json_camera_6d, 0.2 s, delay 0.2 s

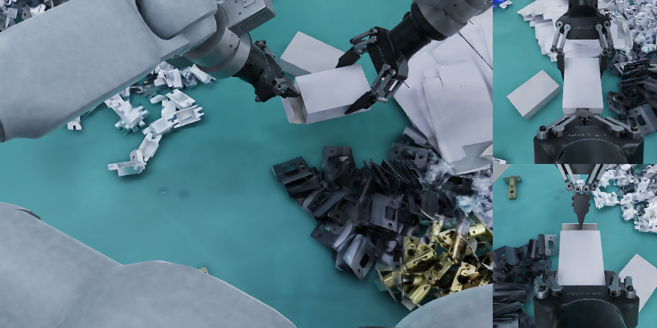R 153 -115 913, -57 48 67, -25 -88 41, 70. L 77 -109 883, 55 21 81, 26 88 -41, 0. Camera 875, -2 -42 -91
{"right": {"position": [0.153, -0.115, 0.913], "rotation": [-0.782, -0.070, -0.619, -0.250, -0.875, 0.415], "gripper": 0.070}, "left": {"position": [0.077, -0.109, 0.883], "rotation": [0.794, -0.433, -0.428, 0.257, 0.875, -0.409], "gripper": 0.000}}

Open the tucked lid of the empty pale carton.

{"right": {"position": [0.153, -0.115, 0.913], "rotation": [-0.782, -0.070, -0.619, -0.250, -0.875, 0.415], "gripper": 0.064}, "left": {"position": [0.070, -0.098, 0.899], "rotation": [0.789, -0.437, -0.431, 0.258, 0.873, -0.413], "gripper": 0.000}}
